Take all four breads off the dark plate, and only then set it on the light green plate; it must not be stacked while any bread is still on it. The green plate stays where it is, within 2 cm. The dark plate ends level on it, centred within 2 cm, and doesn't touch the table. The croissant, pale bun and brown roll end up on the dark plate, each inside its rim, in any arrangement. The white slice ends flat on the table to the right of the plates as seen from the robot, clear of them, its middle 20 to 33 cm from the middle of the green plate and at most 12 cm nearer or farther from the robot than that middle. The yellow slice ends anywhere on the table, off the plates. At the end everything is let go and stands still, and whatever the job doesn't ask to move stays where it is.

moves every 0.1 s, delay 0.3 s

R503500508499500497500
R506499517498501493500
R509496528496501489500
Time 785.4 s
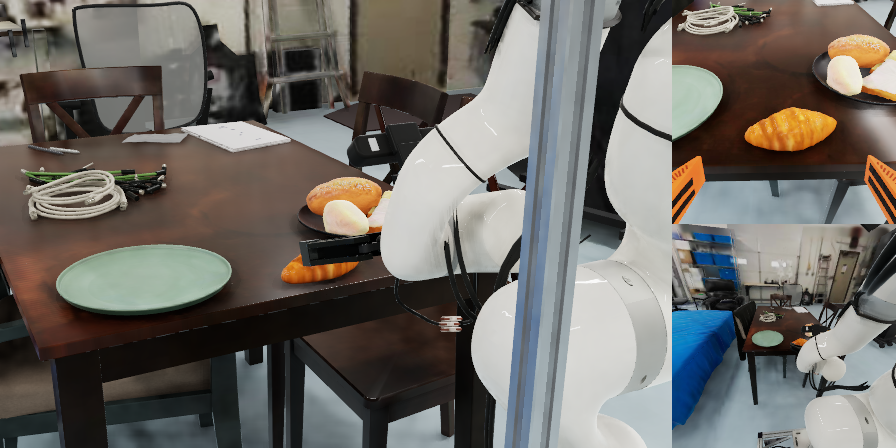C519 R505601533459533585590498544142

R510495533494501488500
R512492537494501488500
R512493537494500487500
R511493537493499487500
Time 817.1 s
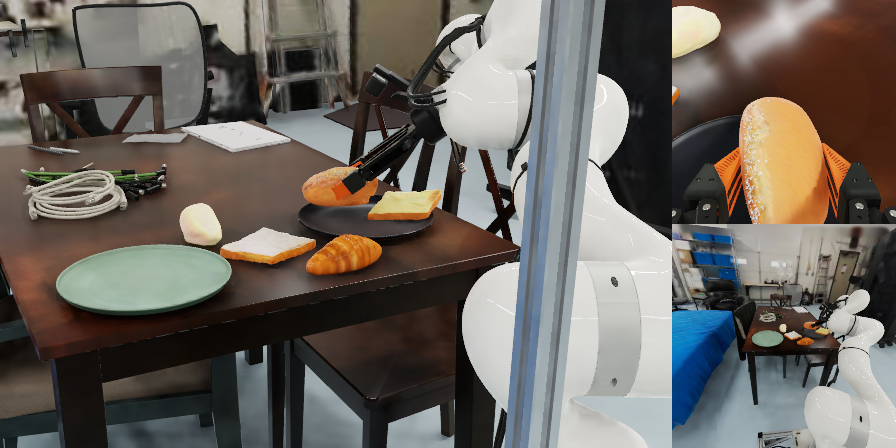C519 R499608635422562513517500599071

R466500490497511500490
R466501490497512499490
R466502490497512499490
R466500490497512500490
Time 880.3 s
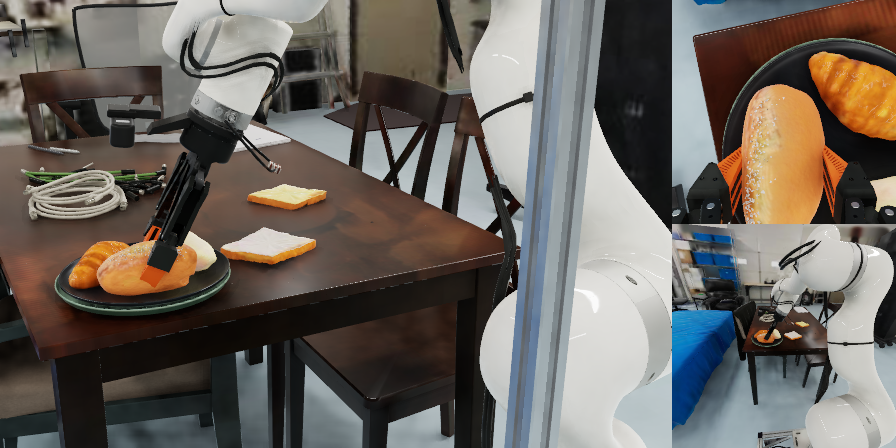C519 R431613532455589492475496597067

R500503500
hold
hold
hold
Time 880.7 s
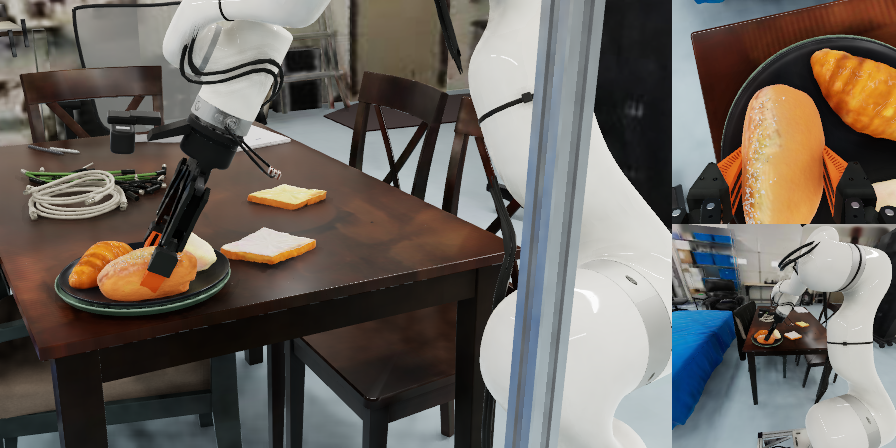C519 R431614532455589492475496597067

hold
R500500500500499500524
R500500500500499500524
R501500500500500500520
R501500500500500500505
hold
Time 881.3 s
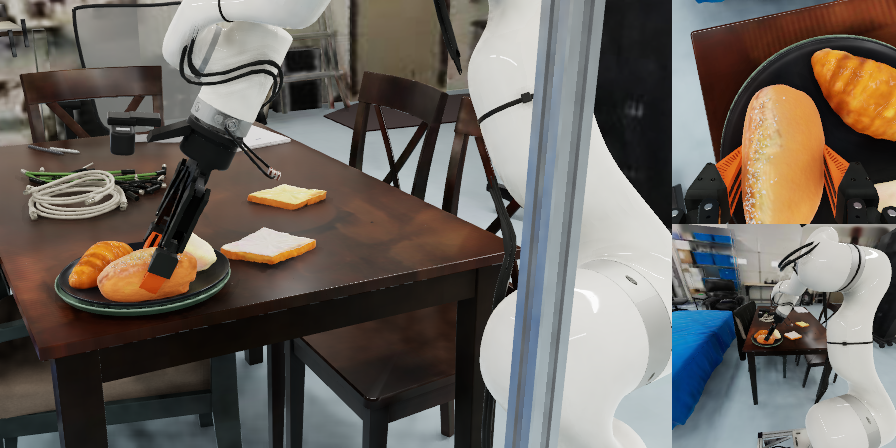C519 R431615532455589492474496597086

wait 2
R502491501
R503482501
R504471503
R506466504
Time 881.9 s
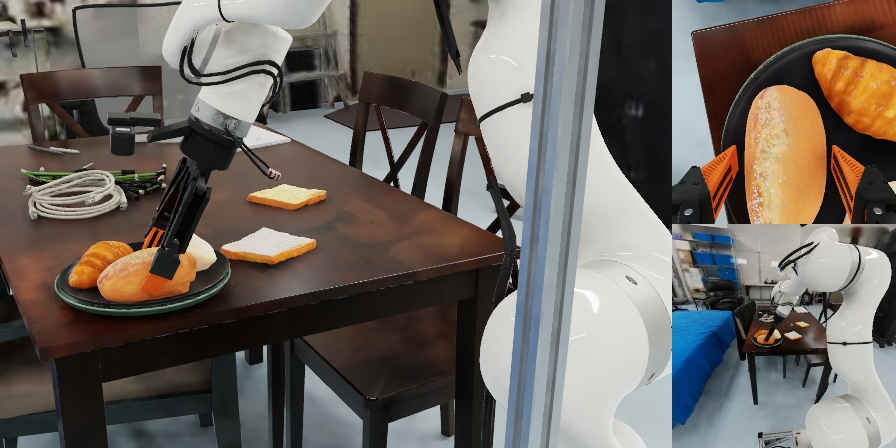C519 R432614531455589491474496596090

R506455505500500500517
R506448505500500500517
R504443506501501501533
R504444505501501501524
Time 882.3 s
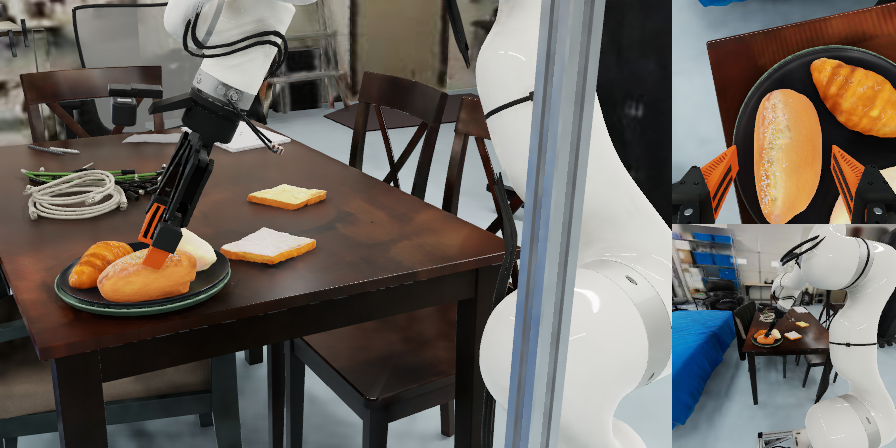C519 R434601531456589490473497596096

R504455504501501500527
R503467505501501500515
R501484503501500500509
R501494503
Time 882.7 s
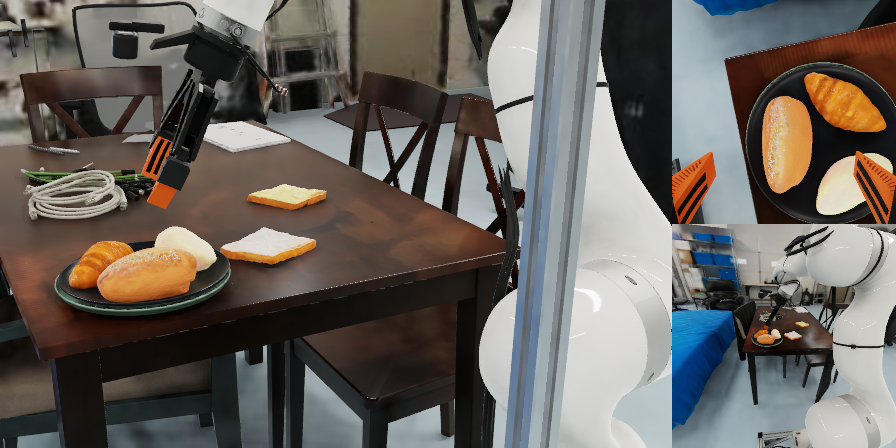C519 R435580532455589491474496596133

R502500502
hold
hold
hold
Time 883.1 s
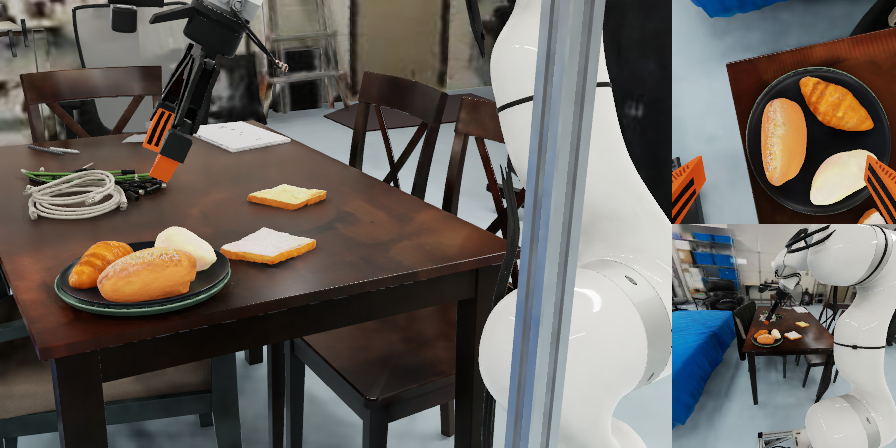C519 R435576532455589492474496596141

hold
hold
hold
hold
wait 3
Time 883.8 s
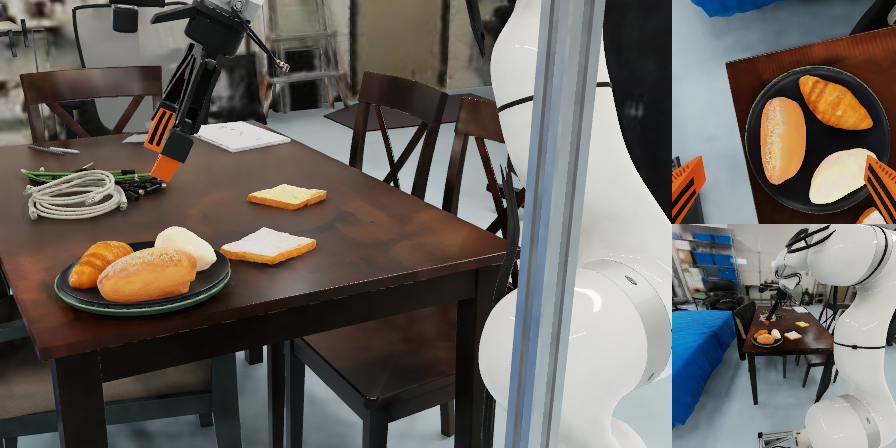C519 R435576533455589492474496596141

hold
hold
hold
hold
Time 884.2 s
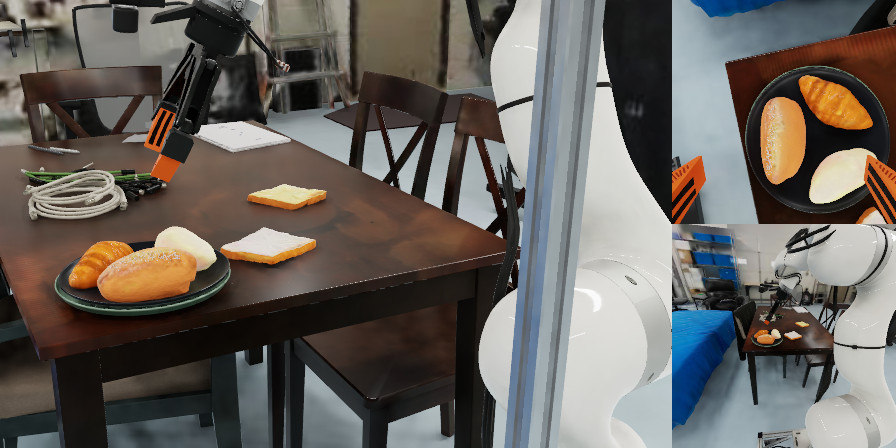C519 R435576533455589492474496596141

hold
hold
hold
hold
